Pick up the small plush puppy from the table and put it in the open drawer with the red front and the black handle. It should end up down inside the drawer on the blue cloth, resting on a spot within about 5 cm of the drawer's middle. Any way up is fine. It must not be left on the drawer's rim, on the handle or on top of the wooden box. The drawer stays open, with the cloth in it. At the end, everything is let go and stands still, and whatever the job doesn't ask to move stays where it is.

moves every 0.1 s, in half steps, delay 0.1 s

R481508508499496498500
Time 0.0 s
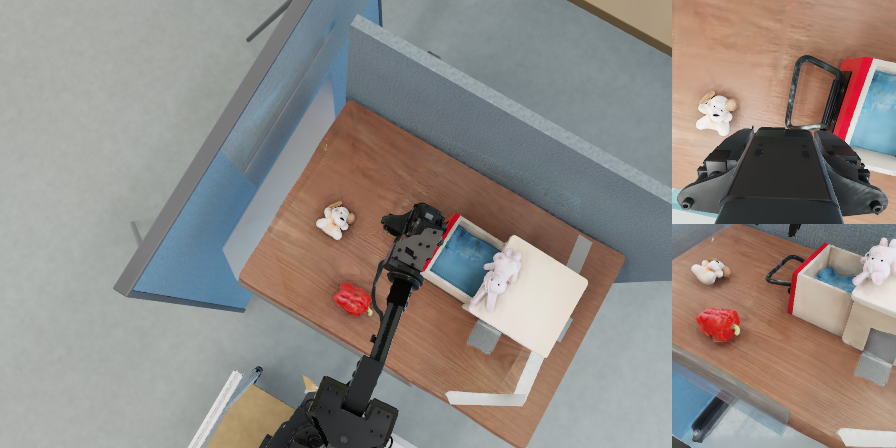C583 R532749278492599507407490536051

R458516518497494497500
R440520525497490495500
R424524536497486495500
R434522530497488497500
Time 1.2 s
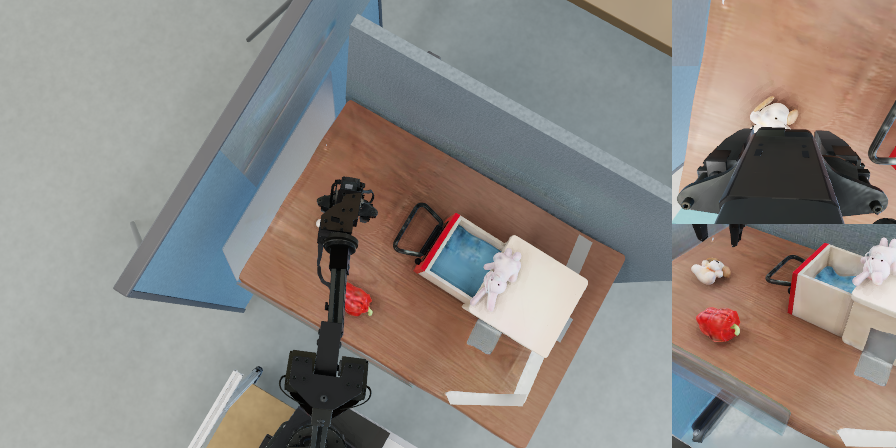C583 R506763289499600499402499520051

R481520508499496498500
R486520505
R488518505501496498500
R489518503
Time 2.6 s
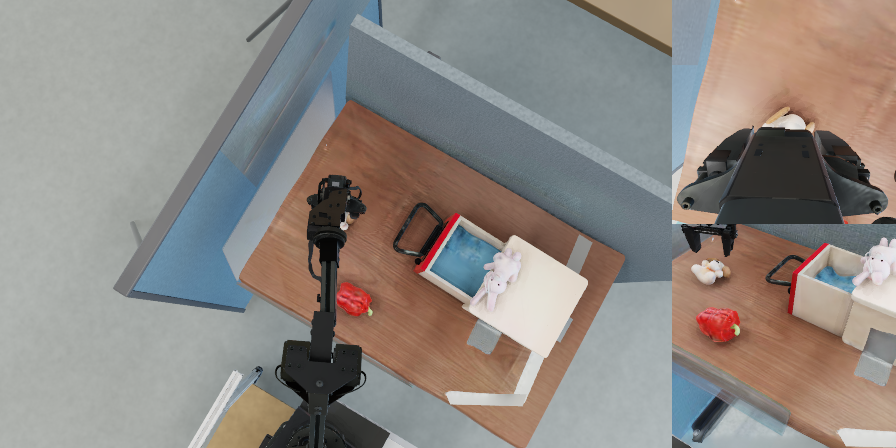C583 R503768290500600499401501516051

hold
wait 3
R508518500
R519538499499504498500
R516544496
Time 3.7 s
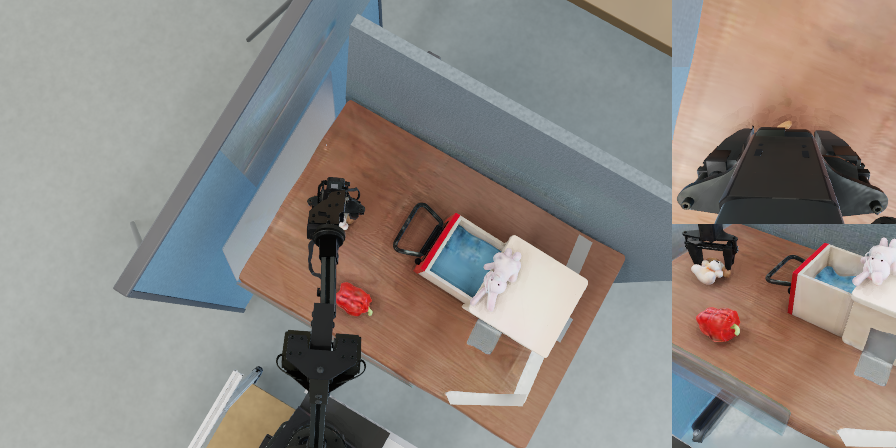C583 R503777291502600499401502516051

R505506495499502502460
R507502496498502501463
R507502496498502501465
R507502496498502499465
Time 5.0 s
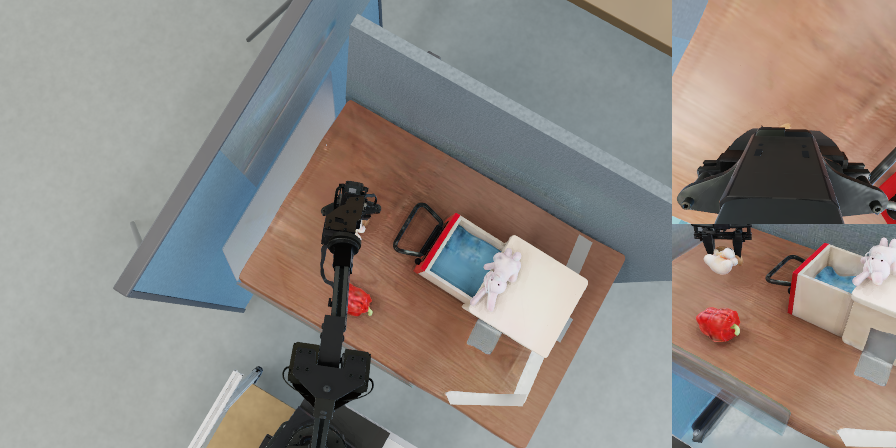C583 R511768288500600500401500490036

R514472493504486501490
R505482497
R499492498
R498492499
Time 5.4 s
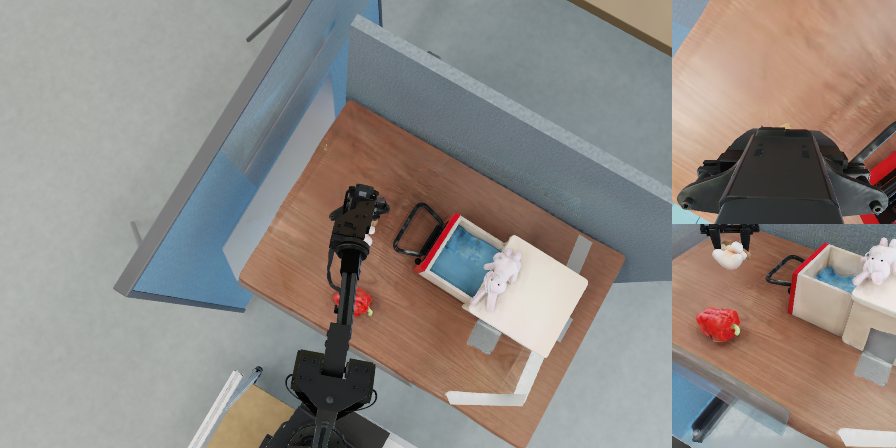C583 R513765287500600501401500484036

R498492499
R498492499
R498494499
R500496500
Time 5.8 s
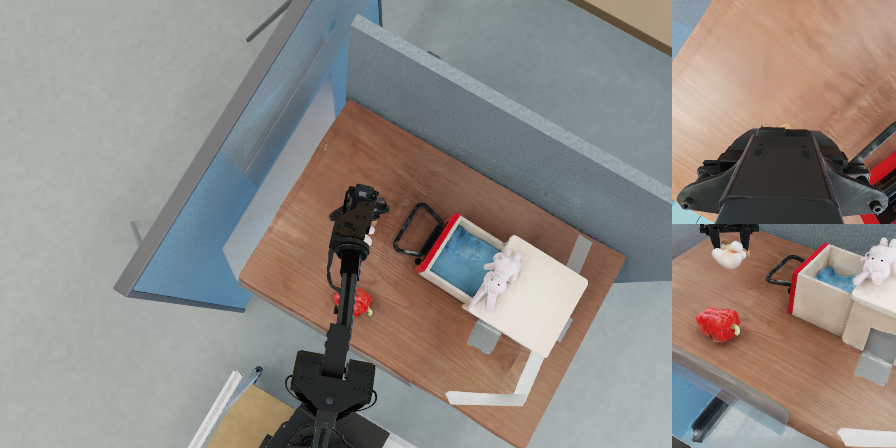C583 R513764287500600501401500484036

hold
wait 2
R512486495501486502490
R525472490501472502490
R538462487504468501490
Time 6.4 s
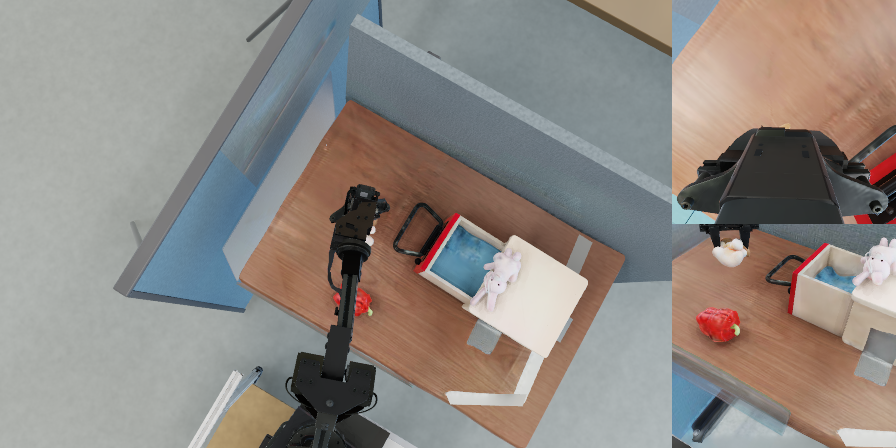C583 R514762286498600501404498472036

R544458489506466502490
R547460488506466502490
R549464486506466502490
R549468486504466501490
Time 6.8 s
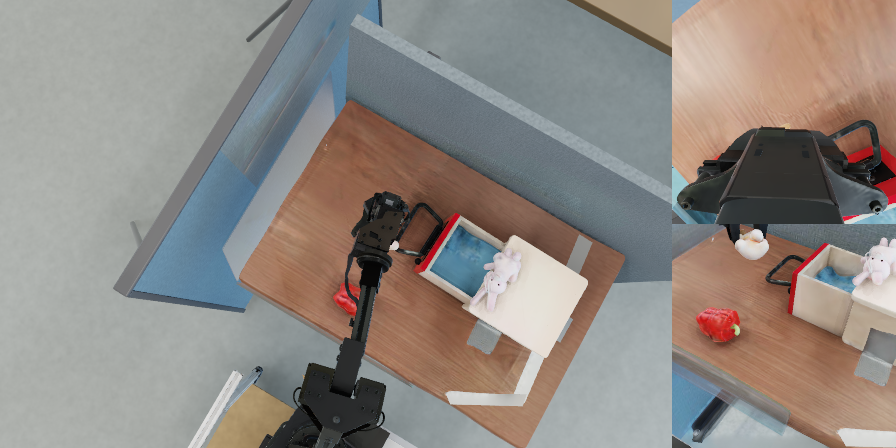C583 R523755281495600500417496444036

R549468486506466502490
R551472487506464502490
R554474483504466501490
R556482484504466501490
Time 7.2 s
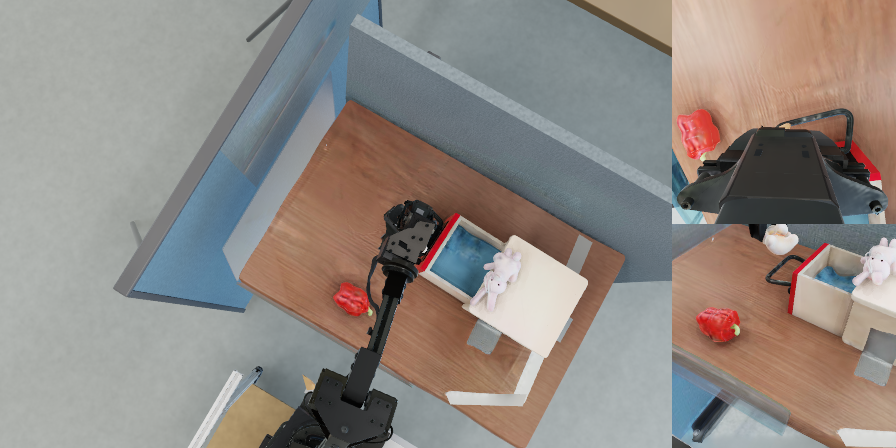C583 R532751277492600500436495423036

R556488484504466501490
R557494482503466503490
R557498482503466503490
R557508482501466502490
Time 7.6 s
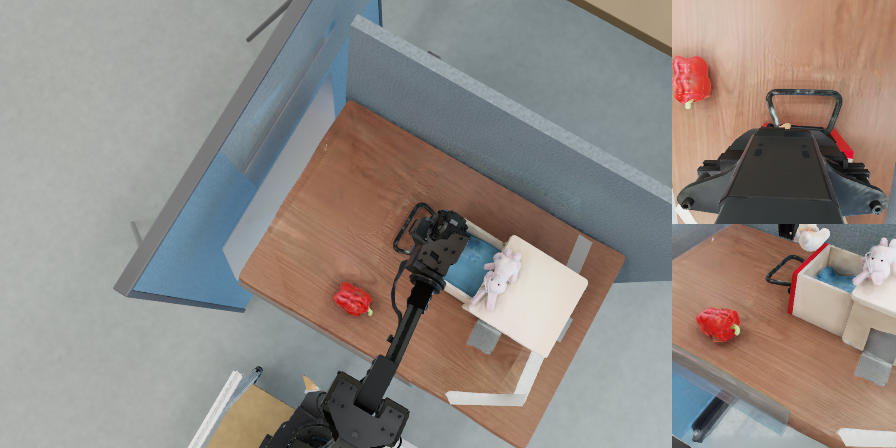C583 R541748274490600501457497410035

R557514482501466502490
R555524481499466502490
R553532481500464500490
R539546485500476500490
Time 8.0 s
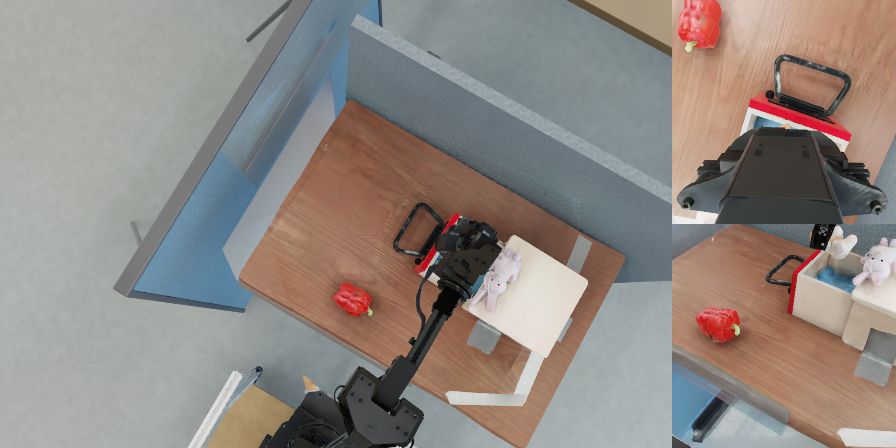C583 R550751270488599500483498401035

R527550493498490499490
R518548494
R511534497
R509532496
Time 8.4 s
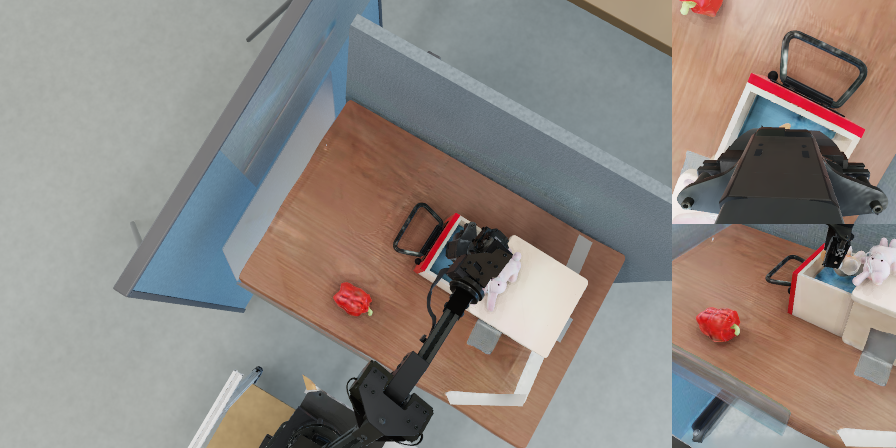C583 R554757269488599499488498401035

R509532496
R508534494
R507530496
R505522497
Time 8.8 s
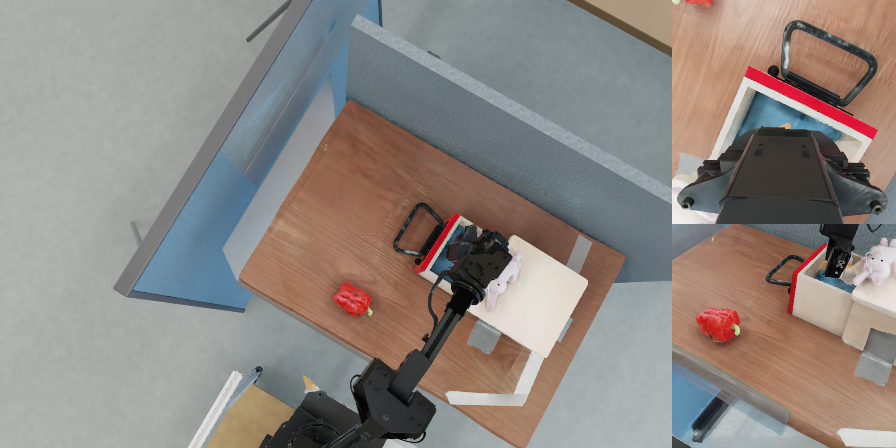C583 R555761269488599500488498401035

R505520497
R507522498
R507526498
R507526496
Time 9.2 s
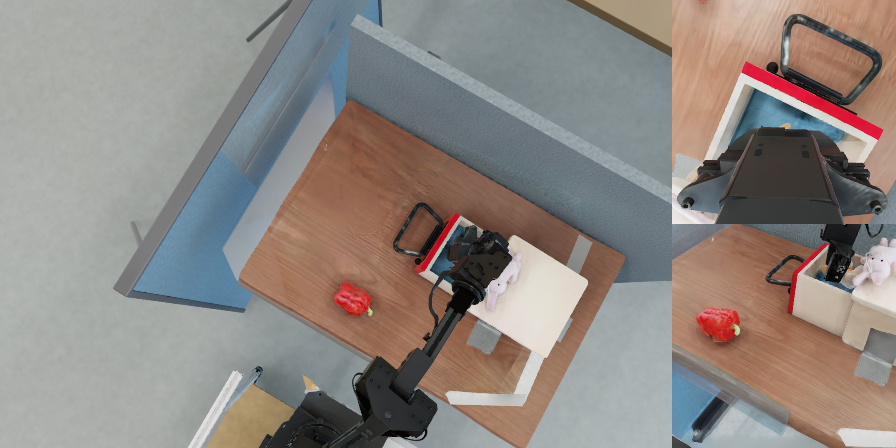C583 R556763269488599500488498401035

R505518497
R503514497
R502510499
R502510499
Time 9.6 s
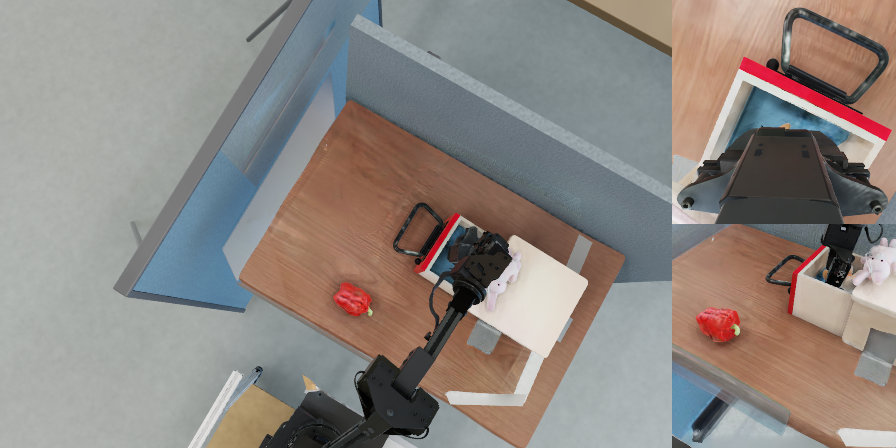C583 R556764269488599499488498401035

R502510499
R502510499
R502508499
R502504499
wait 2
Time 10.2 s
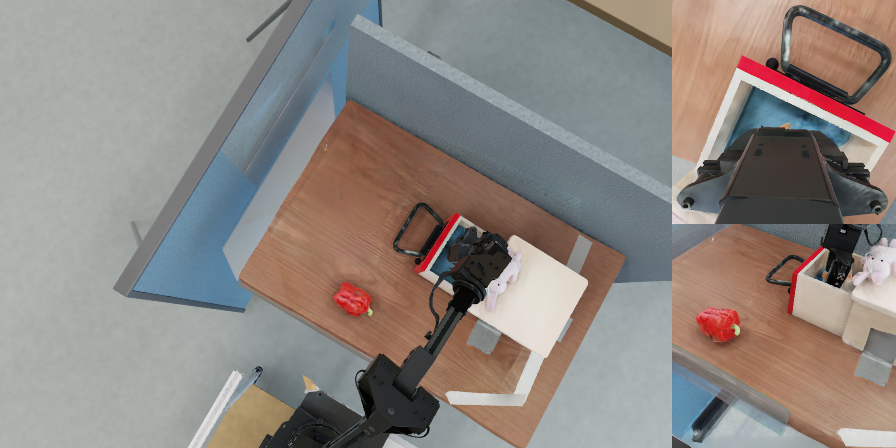C583 R556765268488599499488498401036

hold
R502500499500498500516
R501500498500498500516
R500500500500500500514
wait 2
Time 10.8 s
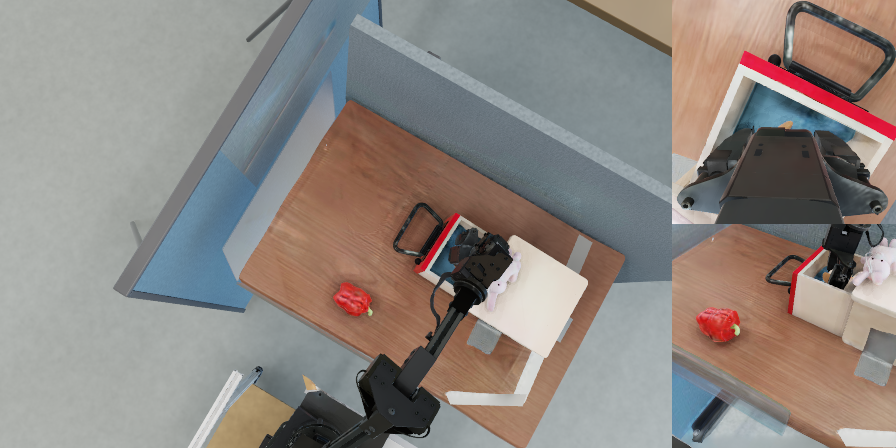C583 R557765268488599499488497401050

hold
hold
R499468504
R499438504501500498500
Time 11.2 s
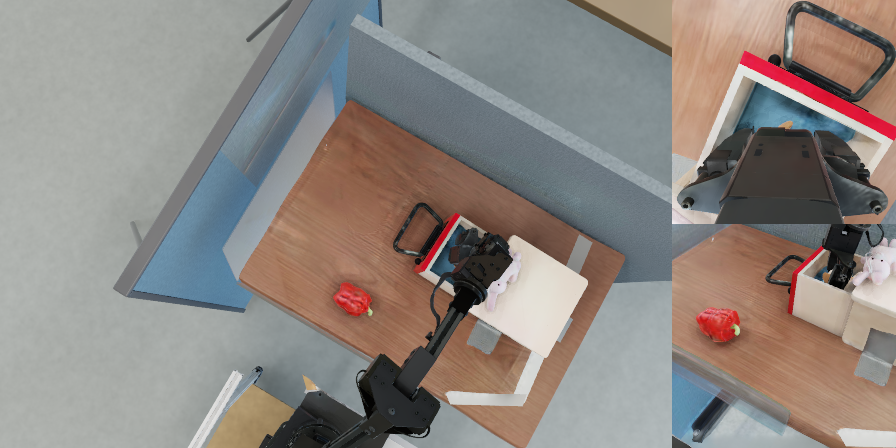C583 R556764268487599497489496401050

R488412507
R482392512505498495500
R476402512505498497500
R470420511
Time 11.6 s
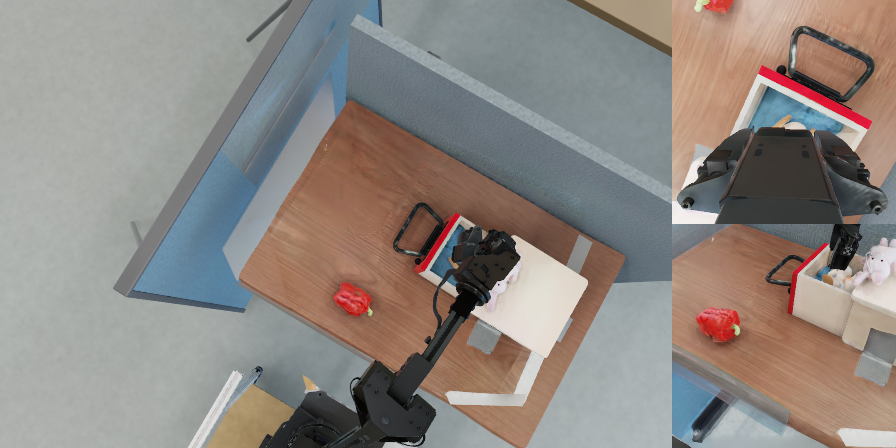C583 R554749268487599497490496401050

R477452508
R488474505
R495486503
R497488503
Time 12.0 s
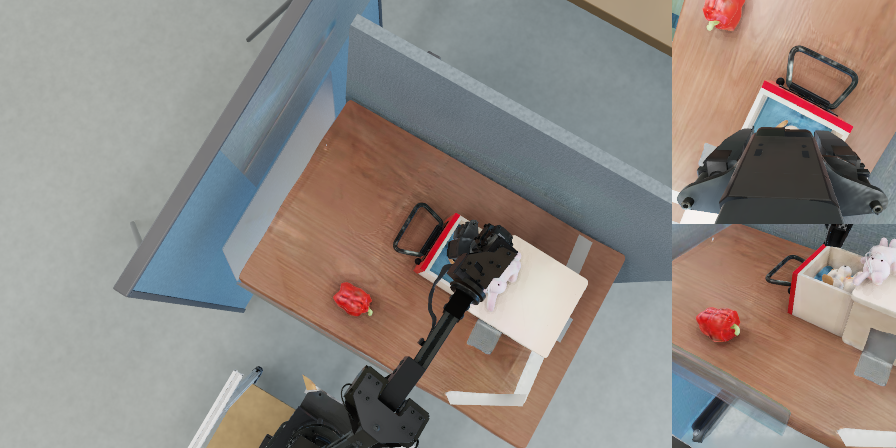C583 R552746269487599498490496401050

R495488503
R495488503
R497490503
R498494501
R498496501
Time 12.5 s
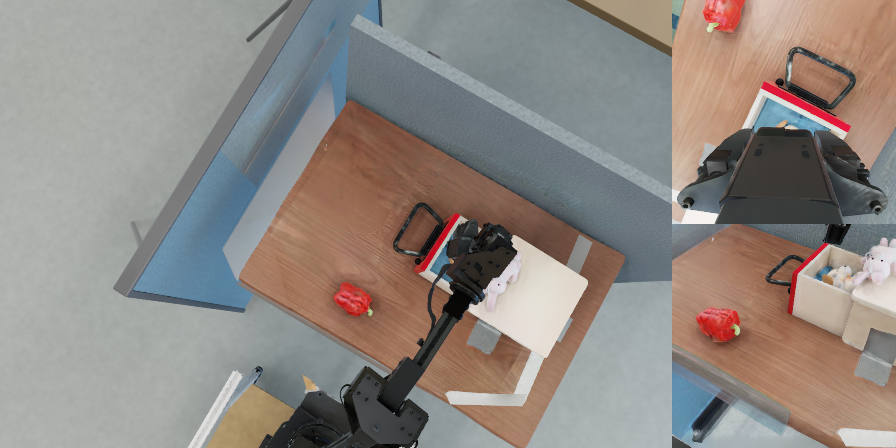C583 R552745269488599498490497401050

hold
hold
hold
hold
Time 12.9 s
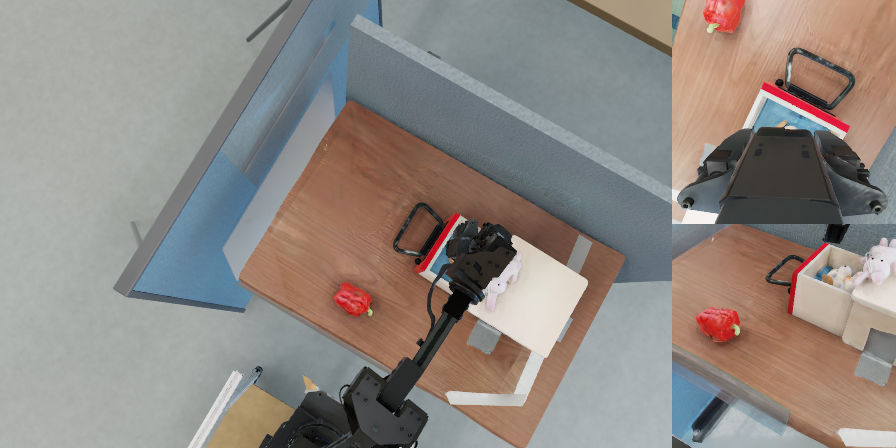C583 R552744269488599498490497401050

hold
hold
hold
hold
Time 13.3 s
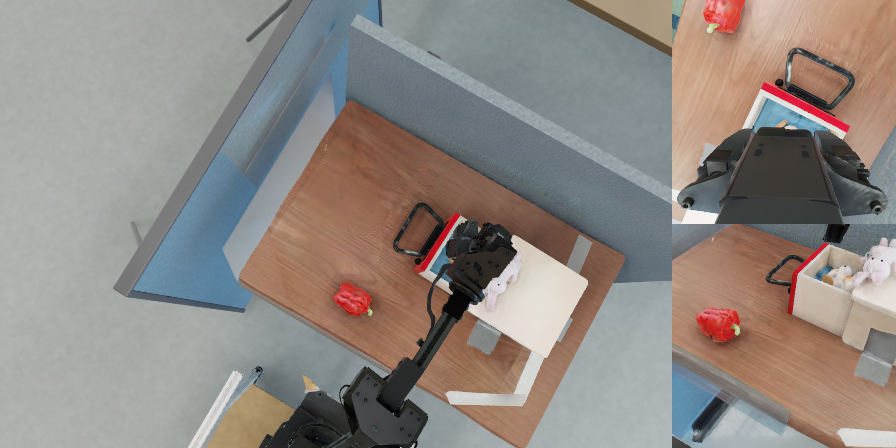C583 R552744269488599498490497401050

hold
hold
hold
hold
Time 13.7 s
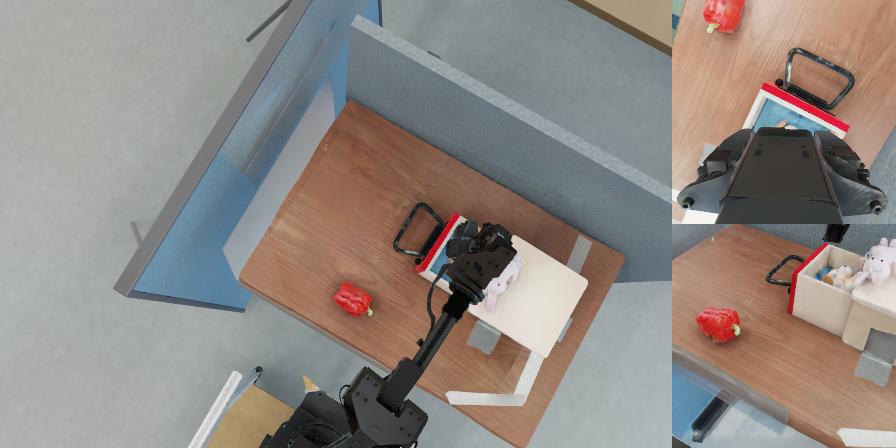C583 R552744269488599498490497401050

done
